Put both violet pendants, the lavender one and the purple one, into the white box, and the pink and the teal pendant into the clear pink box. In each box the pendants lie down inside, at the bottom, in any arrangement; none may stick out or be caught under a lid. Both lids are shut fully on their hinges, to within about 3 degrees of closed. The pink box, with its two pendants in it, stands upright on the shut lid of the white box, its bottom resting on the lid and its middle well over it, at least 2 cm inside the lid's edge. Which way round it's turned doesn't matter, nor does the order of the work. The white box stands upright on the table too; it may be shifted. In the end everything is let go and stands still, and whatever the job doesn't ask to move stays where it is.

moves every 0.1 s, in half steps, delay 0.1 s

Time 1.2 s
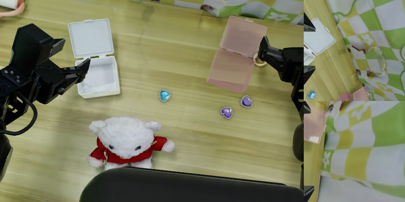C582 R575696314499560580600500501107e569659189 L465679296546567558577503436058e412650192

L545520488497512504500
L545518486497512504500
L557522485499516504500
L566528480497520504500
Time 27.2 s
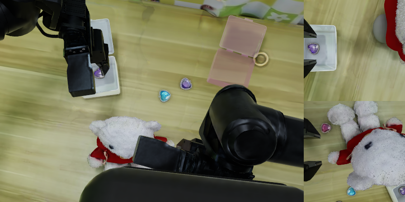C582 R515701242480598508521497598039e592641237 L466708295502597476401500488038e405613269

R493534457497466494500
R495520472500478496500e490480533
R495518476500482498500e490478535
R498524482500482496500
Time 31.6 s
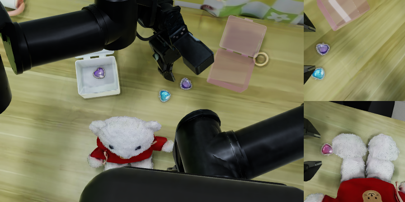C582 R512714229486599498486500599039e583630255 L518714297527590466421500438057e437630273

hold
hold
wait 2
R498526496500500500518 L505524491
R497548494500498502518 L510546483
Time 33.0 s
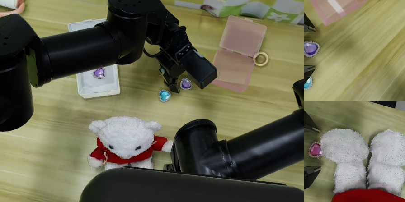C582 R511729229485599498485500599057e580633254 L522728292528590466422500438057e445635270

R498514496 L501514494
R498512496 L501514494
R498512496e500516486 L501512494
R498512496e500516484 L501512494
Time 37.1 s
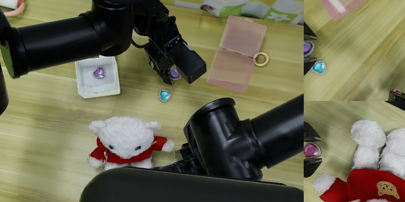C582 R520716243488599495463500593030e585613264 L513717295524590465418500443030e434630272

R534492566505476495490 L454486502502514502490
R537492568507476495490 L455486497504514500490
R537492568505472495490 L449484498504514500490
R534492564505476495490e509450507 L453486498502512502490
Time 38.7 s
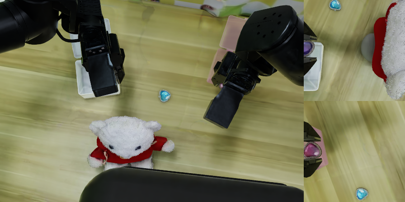C582 R545711291498600498411499545030e587584269 L474710290507594465402500480030e409620269

R521496538502486498490e510508497 L478492501502506500490
R511498523500492498490 L486492502
R508498517500492498490 L488494501502504500490
R506498515500490500490 L490494501502506500490
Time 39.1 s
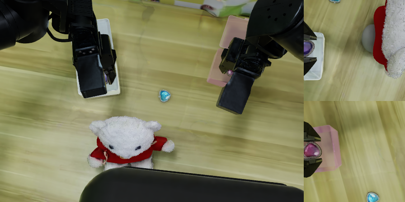C582 R548710297499600499407500538030e588584269 L470710290505594466401500483030e407619268

R508500515502492500490 L490494501
R508500513502494498490e508508497 L492494503502504500490
R505500509e508510497 L492494503
R503500508500496500490 L494494503e493504493
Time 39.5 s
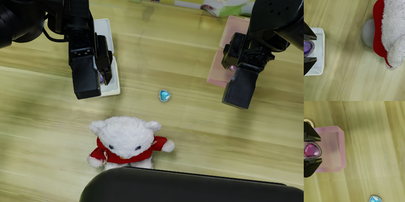C582 R550710300500600500406500534030e588585269 L468709290504594466401499486030e406618267

R505500507 L492494501502502500490e493504493
R505498509500494500490 L496494500
R503500506 L498494502
L500496502
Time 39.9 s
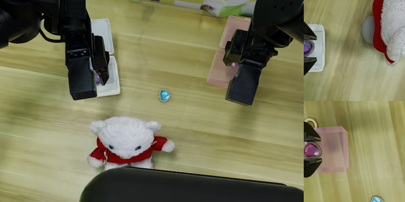C582 R551710301500600500405500531030e588585269 L467709289504594467401499487030e405619266

L502496502
L502496504
L500496502
L500498502
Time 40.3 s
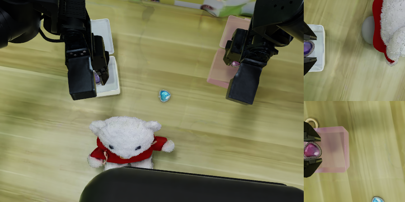C582 R550710301500600500405500531030e587586269 L467709290504594467401499487030e406619267

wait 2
R498518500 L500520502500502498490
R498538498 L500540502
R500554496 L498556498
R500556496 L499558494
R500542496e501546494 L499544492
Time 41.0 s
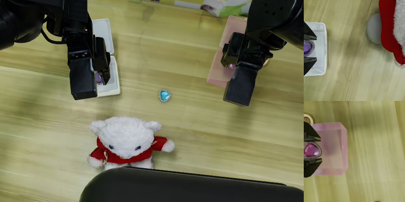C582 R550719302500600500405500531030e586592270 L467718291505595468401501487030e409622267

R500534498e505540491 L499536490
R500530502 L499532492
R500526502 L499530490
R498520502 L499524492
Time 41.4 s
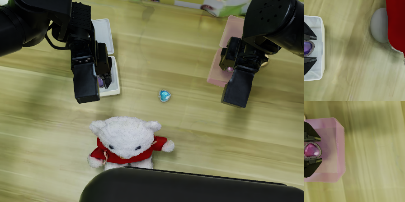C582 R551725302500600500405500531030e585599269 L467724290505594468401501487030e412625267

R498514500 L499516492
R498510500e507520493 L499514494
R498510502e509520491 L499516494
R500512500 L499516494
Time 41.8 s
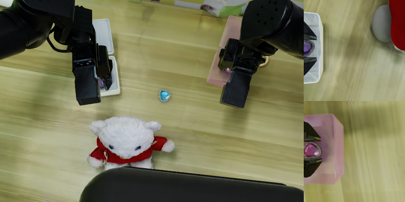C582 R551728302500600500405500530030e584602268 L467727290505594467401501487030e414626267

R500512500 L499514494
R500510502 L499514494
R498508502 L499512494
R498504502 L499508494
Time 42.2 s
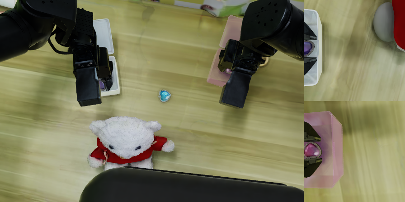C582 R551730302500600500405500531030e584604268 L467729289505594467401501487030e415627267

L500504496
L500504496
L500504496
L500502496
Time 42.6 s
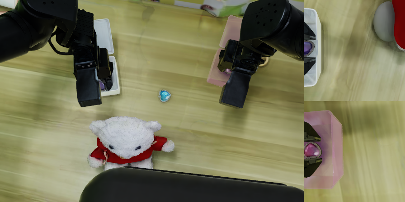C582 R551730302500600500405500531030e584605268 L467729289505594467401500487030e415627267

hold
hold
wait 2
R500500500500502500514 L500500500500500500514
R500500500500502500509 L500500500500500502509
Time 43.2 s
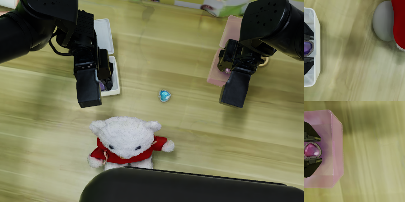C582 R551730303500600500405500531031e584605268 L467729289505594467401500488031e415627267

R500500498500502498506 L500500500500500502505
hold
hold
hold
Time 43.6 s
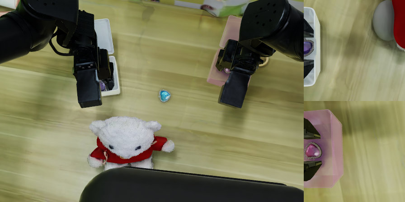C582 R551730302500600500405500531039e585603268 L467729289504594467401500488038e415627267

R500472498 L500492502
R500444498 L500486502
R497426504 L499478504
R495422505502502502500 L499474506
R492422501500504502500e539452489 L501472508
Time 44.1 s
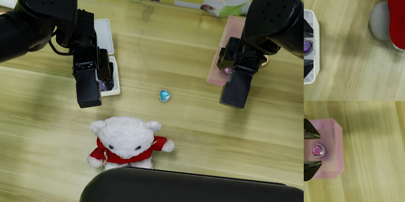C582 R549718300500600499405500532039e589597268 L467726288503594467401499488038e413626267

R499450506e527472491 L501482506
R469478496497514506500 L501470506
R445492481491524507500 L499452506
R449496480491518505500 L501456510
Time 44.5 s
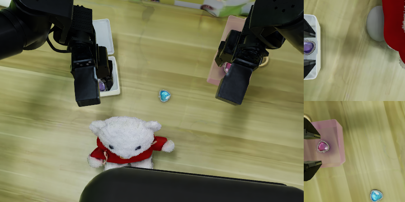C582 R544711299497600496409499542039e592593267 L467720288503594466401499488038e410623267

R447502478491518507500 L501462510
R439506475489526507500 L499458506
R449506476491518505500 L499466508
R447506476491518507500 L501470508
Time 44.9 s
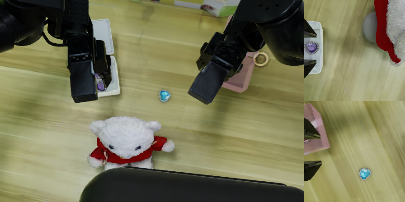C582 R533712295491599490416498555039e589597267 L467713289503594467401499488038e407620267

R441506475489526507500 L501468506
R449506476491518505500 L499474508
R455506479493514505500e493530495 L499488506
R458504483493516505500e495532495 L500496504
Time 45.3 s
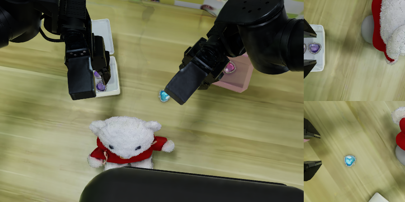C582 R523713292486598486426498567039e587601268 L467709289503594467401499488038e405619267

R459506479491516507500 L500496504
R468504484493512505500 L500496504
R479502491496508502500 L500496504
R483502494498508502500
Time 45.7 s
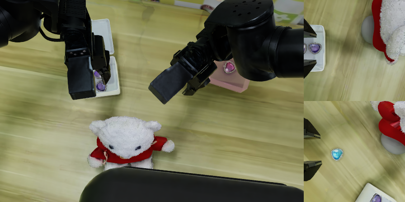C582 R516713289481597483432499574039e586605267 L467708290504594467401499488038e405618267

R483502492496506502500
R485502492496504502500
R489502495498504500500
R489502495498506500500
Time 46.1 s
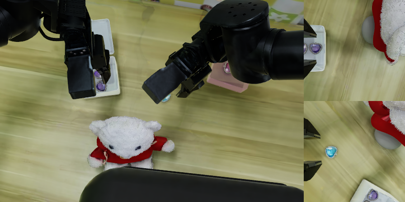C582 R513714287479596482435500576039e585607267 L467708290504594467401499488038e405618267

R487502496
R489502493498504502500
R491500495e503514494
R496500497
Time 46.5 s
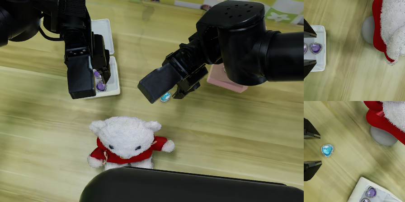C582 R511714287477596482437499578039e584608267 L467708290504594467401499488038e405618267

hold
hold
hold
R504500501
hold
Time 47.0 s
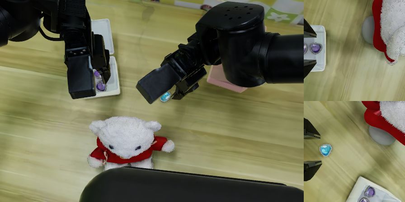C582 R511714286477596482438500578039e585609266 L467708290504594467401499488038e405618267

hold
hold
hold
R494526497498500500519
R487550494498502500519
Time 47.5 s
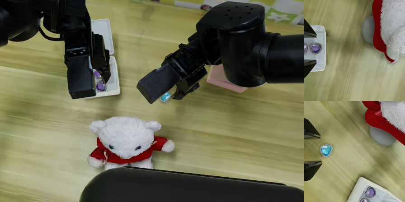C582 R511714287477596482438500578042e584610266 L467708290504594467401500488038e405618267

R489538489500500498513
R490534487
R491536493
R493538489e488538485
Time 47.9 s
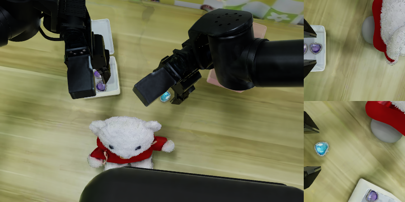C582 R509723286477596482438500578057e580615265 L467708290504594467401499488038e405618267

R493532489e492536485
R491524489
R493518493
R492516497
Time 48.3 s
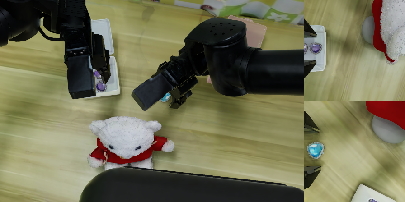C582 R508728285478596482438500578057e578620263 L467708290504594467401500488038e405618267

R493516495
R493516495
R495516495
R495512495e499520488
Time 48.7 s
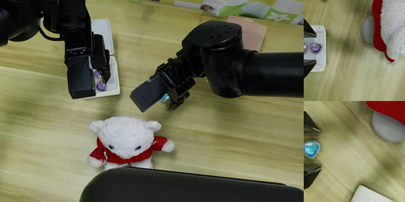C582 R507731284478596482438500578057e577622263 L467708290504594467401500488038e405618267

R498506496e503516490
R497504494
hold
hold
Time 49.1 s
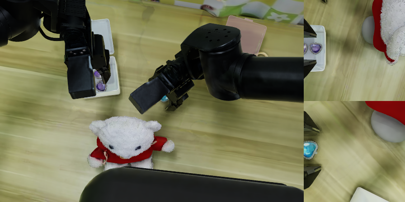C582 R506732283478596482438500578057e577624261 L467708290504594467401500488038e405618267

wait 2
R500500502500502500465
R500500502500502500465
R500500500498500500476
R502504498500500500491
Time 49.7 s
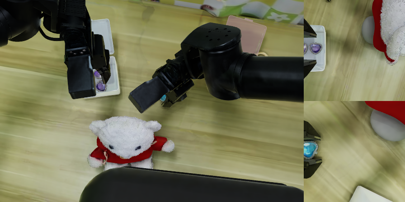C582 R506731284477596481438500578032e577624261 L467708290504594467401500488038e405618267

R502504500500500500491
R502504498500500500491
R502502498
hold
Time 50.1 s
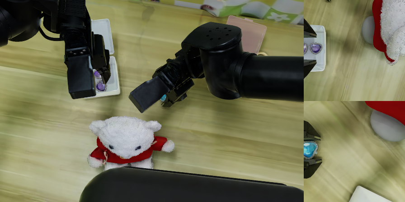C582 R506731284477595481438500578032e577624261 L467708290504594467401500488038e405618267

R502502498
R502502498
R502502498
R502502498
R502502498
R502502498
R502502498
R502504498
R502502498
R502502498
R502502498
R502502498
R502502498
R506488501
R511472505
R514448514
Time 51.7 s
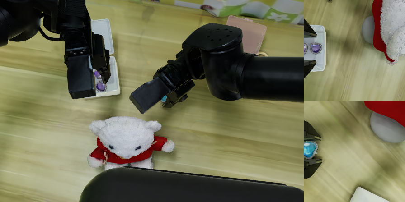C582 R507730283477596481438501578032e579622262 L467708290504594467401500488038e405618267

R514432518
R510438519
R508450517e526480501
R503472510e516494496
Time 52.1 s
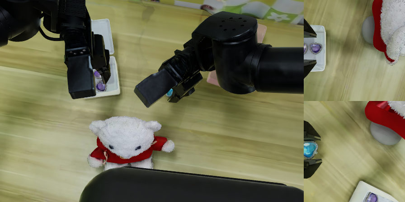C582 R510719286478596481438501578032e584617263 L467708290504594467401500488038e405618267

R499488506
R498496498
hold
hold
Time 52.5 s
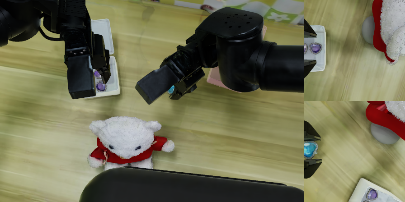C582 R510717286477596482438500578032e585617262 L467708290504594467401500488038e405618267

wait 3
R494496501500498502490e500502500
R480488502501494508490e500508496
R462476503500488514490e501518490
R454466504500482518490e502528484
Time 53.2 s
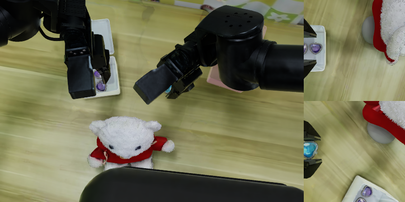C582 R506714287473594480434497575032e586619261 L467708290504594467401500488038e405618267

R452458506503480522490e503534477
R465456508505478522490e507540473
R484458514508474519490e508542467
R509466521512476513490e510544463
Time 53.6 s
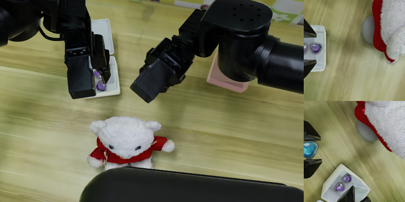C582 R499705289465591479421483560032e587626256 L467708290504594467401500488038e405618267

R535478524513478506490e511544458
R561492525512478501490e511544456
R586506524513482490490e513542454
R605518519512486484490e514538452
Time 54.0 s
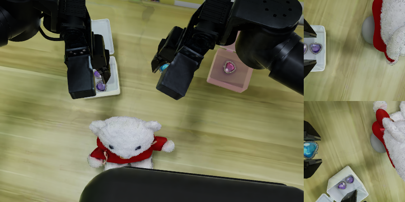C582 R512702295471594483411480542032e589634248 L467708290504594467401500488038e405618267

R614526510510488481490e514534452
R622534505507492477490e514530454
R616532496506494479490e513524458
R602528492502496482490e512520464
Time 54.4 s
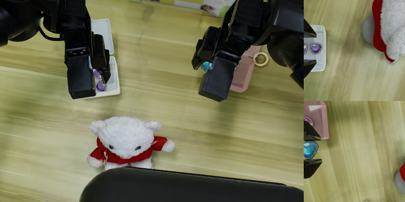C582 R537707297488599489406493532032e591639240 L467708290504594467401500488038e405618267

R579524490500498484490e507514475
R545514492499500490490e504508485
R517506494e501504494
R504502498
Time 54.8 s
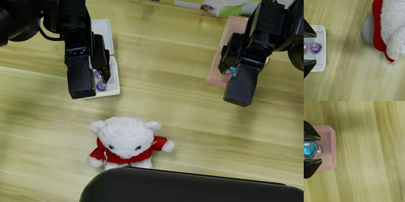C582 R548710296496599489405500532032e593641236 L467708290504594467401500488038e405618267

hold
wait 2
R500520500
R500538500
R496550499
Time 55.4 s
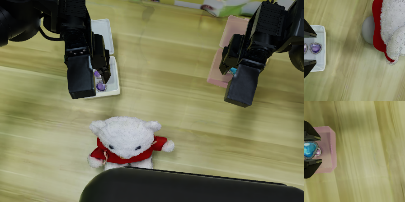C582 R548714296497599489405500532032e592642236 L467708290504594467401500488038e405618267

R496550499
R496536499
R496528499
R496524499
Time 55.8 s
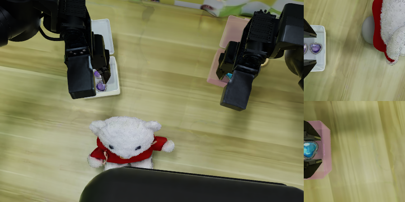C582 R548723295497599488405501532032e589643237 L467708290504594467401500488038e405618267

R496522499
R496518499
R496510500
R496508500
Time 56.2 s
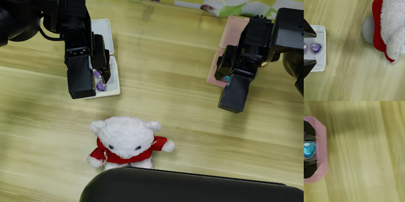C582 R548727294497599488405501532032e588643238 L467708290504594467401500488038e405618267

R496510500
R496512500
R496514500
R496508502
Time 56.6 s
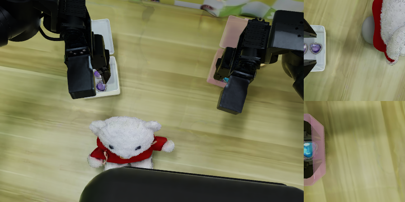C582 R548730294497599488405501532032e587643238 L467708290504594467401500488038e405618267

R496502502
R496498502
R496498502
R498498502
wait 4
R498500500500500500514
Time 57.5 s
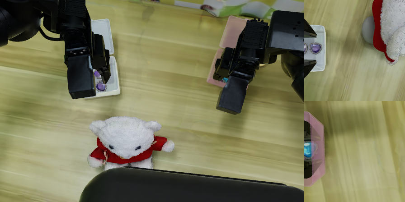C582 R548730294497599488405501532032e587643238 L467708290504594467401500488038e405618267

R498500500500500500507
hold
hold
hold
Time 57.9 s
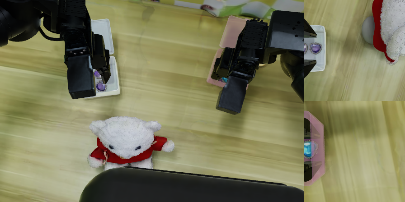C582 R547730294497599488405500532039e587644237 L467708290504594467401500488038e405618267

hold
R496492486
R493484475
R489494457
R488502449
R485506443
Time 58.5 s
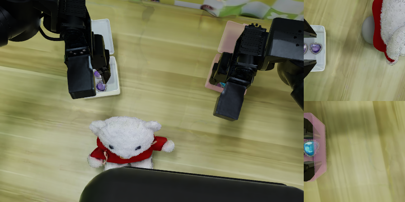C582 R545727288497599489405500532039e589645232 L467708290504594467401500488038e405618267

R487506443
R490496455
R496488466
R501454490
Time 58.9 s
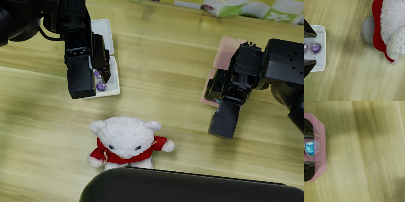C582 R542726280497599489405500532039e592647226 L467708290504594467401500488038e405618267

R505426505
R506426515
R508436515
R507464509e521484507
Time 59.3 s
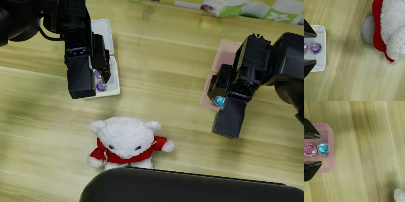C582 R543712281497599488405501531039e595646225 L467708290504594467401500488038e405618267

R505488505e515488508
R506500501
hold
hold
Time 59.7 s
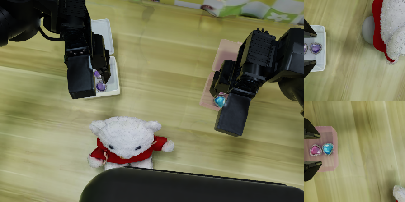C582 R543711282497599488405501532039e597644226 L467708290504594467401500488038e405618267

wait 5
R504498518498508500539 L497492504498494498540
R508498535496516500539 L493482511496488499540
R508494545494526503527 L490476519496484500527
R507494543490534503509e495488529 L493472521494484501509
